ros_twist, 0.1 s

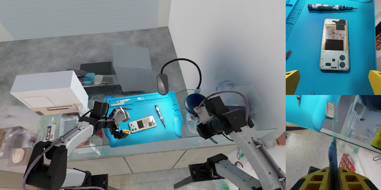R 157 -265 163, 21 10 -97, 34 -94 -2, 10. L 266 98 82, 16 -72 -67, -97 -23 2, 94. Camera -88 20 909, 53 -3 -84, -10 -99 -2

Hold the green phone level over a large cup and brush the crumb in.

right_twist: {linear: {x: 0.001, y: 0.000, z: 0.004}, angular: {x: 0.00, y: 0.00, z: 0.00}}
right_gripper: {position: 0.000}
left_twist: {linear: {x: 0.004, y: -0.004, z: -0.001}, angular: {x: 0.00, y: 0.00, z: 0.00}}
left_gripper: {position: 0.094}
